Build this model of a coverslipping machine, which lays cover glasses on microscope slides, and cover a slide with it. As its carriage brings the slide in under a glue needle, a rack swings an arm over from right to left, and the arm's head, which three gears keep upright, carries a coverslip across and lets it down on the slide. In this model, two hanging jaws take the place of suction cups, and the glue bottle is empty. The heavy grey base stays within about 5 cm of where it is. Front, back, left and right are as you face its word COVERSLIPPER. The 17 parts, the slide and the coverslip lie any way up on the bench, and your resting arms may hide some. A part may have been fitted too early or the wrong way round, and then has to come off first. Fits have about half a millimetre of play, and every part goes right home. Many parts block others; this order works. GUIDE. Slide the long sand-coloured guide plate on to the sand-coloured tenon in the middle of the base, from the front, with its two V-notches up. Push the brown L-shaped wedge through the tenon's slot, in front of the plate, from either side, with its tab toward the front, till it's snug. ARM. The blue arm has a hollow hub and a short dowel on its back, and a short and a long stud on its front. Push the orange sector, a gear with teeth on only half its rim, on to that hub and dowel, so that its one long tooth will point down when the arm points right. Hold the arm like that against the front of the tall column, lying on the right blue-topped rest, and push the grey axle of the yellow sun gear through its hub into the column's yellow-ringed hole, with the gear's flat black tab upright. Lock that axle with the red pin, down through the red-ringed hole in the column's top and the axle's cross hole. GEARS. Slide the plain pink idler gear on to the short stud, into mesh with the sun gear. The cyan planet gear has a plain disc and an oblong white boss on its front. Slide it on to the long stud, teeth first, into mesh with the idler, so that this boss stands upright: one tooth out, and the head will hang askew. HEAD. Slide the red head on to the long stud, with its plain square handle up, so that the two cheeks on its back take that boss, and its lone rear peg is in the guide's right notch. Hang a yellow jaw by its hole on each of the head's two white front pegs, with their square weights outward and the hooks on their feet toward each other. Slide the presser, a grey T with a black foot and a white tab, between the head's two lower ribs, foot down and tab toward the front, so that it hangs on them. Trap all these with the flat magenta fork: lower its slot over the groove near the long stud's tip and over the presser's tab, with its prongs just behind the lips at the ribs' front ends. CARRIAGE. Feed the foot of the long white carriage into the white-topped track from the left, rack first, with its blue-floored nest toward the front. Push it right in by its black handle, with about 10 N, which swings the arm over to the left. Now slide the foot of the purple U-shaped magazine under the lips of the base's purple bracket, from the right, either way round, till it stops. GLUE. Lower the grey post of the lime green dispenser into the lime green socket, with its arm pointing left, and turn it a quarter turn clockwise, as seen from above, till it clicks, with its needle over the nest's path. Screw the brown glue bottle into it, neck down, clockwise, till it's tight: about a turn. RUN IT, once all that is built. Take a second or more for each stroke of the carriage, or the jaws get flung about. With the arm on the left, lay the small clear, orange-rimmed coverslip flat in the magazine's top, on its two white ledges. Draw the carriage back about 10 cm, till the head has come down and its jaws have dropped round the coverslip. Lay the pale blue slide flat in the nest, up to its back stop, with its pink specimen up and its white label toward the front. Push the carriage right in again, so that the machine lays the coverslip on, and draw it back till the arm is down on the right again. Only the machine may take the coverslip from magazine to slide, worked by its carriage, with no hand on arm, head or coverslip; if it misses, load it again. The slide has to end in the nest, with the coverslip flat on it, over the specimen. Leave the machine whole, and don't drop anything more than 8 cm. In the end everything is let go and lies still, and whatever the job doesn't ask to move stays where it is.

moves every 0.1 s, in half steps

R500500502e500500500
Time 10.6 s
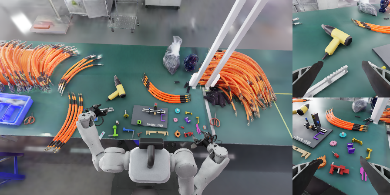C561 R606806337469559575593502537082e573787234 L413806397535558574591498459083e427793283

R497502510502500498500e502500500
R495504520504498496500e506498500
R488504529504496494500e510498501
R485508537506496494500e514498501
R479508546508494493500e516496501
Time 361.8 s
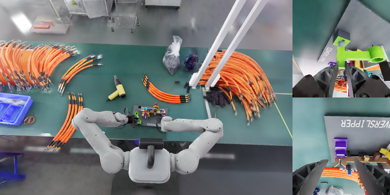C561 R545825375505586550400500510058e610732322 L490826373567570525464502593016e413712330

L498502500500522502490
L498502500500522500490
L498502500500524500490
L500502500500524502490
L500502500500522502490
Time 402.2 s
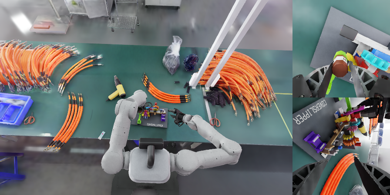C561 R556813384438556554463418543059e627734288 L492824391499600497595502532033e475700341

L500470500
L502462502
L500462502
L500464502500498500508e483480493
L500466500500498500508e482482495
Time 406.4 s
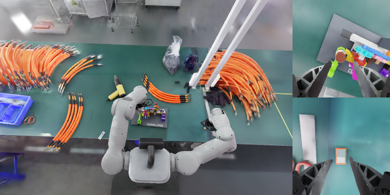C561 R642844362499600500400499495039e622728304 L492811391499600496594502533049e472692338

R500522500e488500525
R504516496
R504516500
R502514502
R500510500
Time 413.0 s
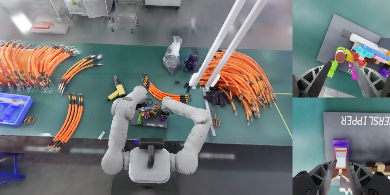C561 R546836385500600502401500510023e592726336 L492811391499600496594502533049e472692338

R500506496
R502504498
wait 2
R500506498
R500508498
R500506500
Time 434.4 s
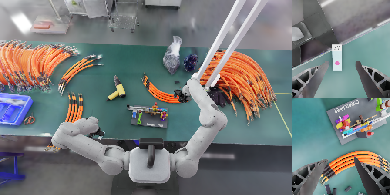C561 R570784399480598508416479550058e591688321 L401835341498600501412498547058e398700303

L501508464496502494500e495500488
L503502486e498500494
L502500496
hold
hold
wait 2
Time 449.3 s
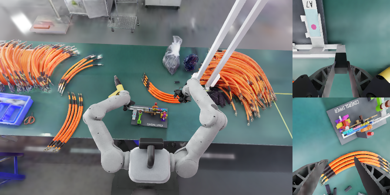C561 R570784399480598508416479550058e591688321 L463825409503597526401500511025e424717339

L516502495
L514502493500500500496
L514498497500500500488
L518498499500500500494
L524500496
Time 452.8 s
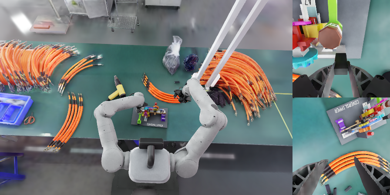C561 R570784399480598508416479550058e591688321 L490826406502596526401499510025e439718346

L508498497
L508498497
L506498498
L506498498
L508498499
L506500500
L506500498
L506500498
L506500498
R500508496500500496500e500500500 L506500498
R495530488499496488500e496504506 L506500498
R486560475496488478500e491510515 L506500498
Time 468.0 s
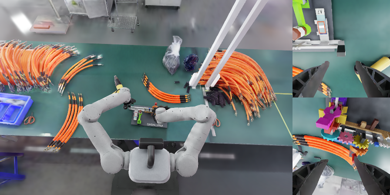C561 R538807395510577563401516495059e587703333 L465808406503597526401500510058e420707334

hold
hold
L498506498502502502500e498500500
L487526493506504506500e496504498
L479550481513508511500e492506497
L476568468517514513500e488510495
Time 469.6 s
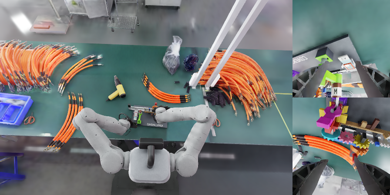C561 R538807396510577563402517495059e587703333 L477832373530582550414500552058e413713331

hold
hold
hold
L498500500500498500460
L498500500500498498460
L502516504500500498460
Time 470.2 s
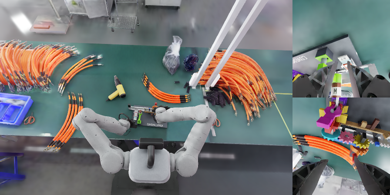C561 R538807396510577563402517495059e587703333 L476833373530581550414500551017e413714331

L507532510500500500475
L511540509498500500491
L513540507
L509524507
L505510508
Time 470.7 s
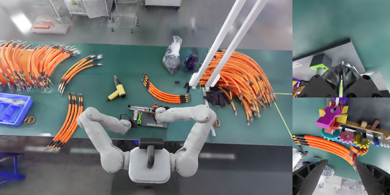C561 R538807396510577563402517495059e587703333 L478840375530582549414501551000e417719335

L503502510
L503500510
L503500508
L501500508
L500500506
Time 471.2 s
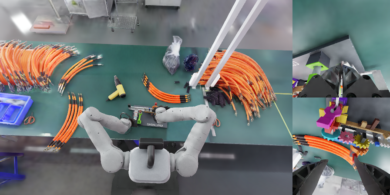C561 R538807396510577563402517495059e587703333 L478840377530582549414501551000e417719335

L502500506
L502500504
hold
L499502490
L499502480
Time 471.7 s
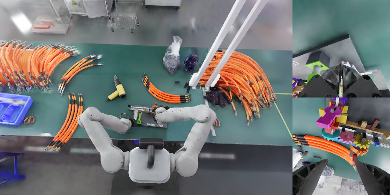C561 R538807396510577563402517495059e587703333 L479840377530582549414501551000e417718335

L494486478
L491470485
L489460491
L487458491
L489456493502500500529
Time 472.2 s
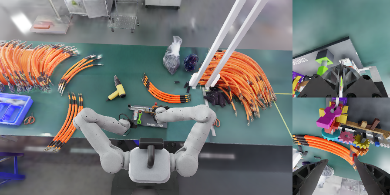C561 R538807396510577563402517495059e587703333 L477833372530582549414501551005e413713330

L494454496502500500529
L494454496502500500540
L494454496502498500533
L496472500502498500520
L498488504502500500506
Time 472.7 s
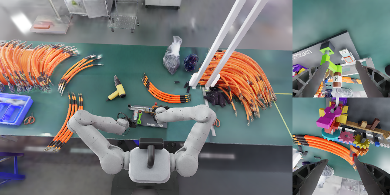C561 R538807396510577563402517495059e587703333 L475824371530582550414500551058e409707325

hold
hold
hold
hold
hold
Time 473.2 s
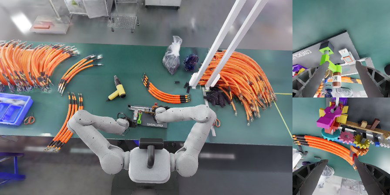C561 R538807396510577563402517495059e587703333 L475824371530581550414500551059e409707325

hold
hold
hold
hold
hold
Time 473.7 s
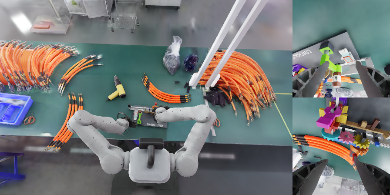C561 R538807396510577563402517495059e587703333 L475824371530581550414500551059e409707325

hold
hold
hold
hold
hold
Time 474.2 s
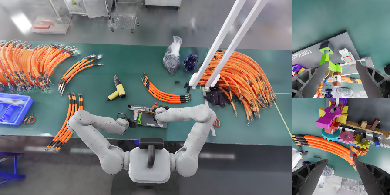C561 R538807396510577563402517495059e587703333 L475824371530581550414500551059e409707325

done
